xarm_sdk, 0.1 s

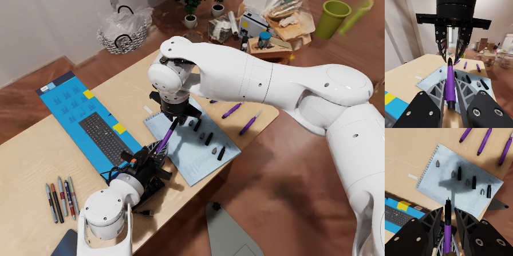R 496 -213 145, 10 -3 -99, -90 -43 -8, 27. L 467 -147 131, 40 -87 -28, -91 -42 0, 16. Camera 155 2 763, 40 -34 -85, -64 -77 0
right.set_servo_cartesian([496.0, -212.7, 145.1, -175.6, -4.2, -65.0])
right.set_gripper_position(274)
left.set_servo_cartesian([467.4, -147.0, 130.5, -179.4, -73.8, -65.7])
left.set_gripper_position(165)

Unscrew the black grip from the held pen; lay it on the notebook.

right.set_servo_cartesian([496.0, -213.2, 145.4, -175.7, -4.3, -65.1])
right.set_gripper_position(0)
left.set_servo_cartesian([467.2, -147.0, 130.5, -179.2, -73.8, -65.8])
left.set_gripper_position(0)
